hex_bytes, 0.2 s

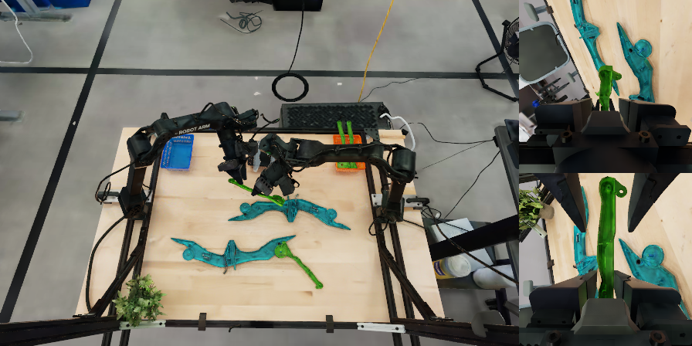R -10 880 332, -64 65 -41, 25 68 68, 16. L -53 860 370, 31 62 -72, 25 67 69, 34. Camera 1035, 1 91 42, 100 -1 0

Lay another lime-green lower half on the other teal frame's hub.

800800800800800800FFF80781183686D81285191C
